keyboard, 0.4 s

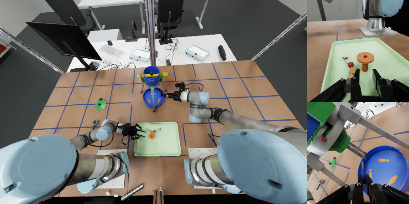R 41 633 348, -79 49 37, 62 68 39, 8. L -120 757 48, 91 35 -21, -23 0 -97, 29. Camera 813, -5 91 41, 100 5 0

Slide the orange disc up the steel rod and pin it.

R> x8 L> s1
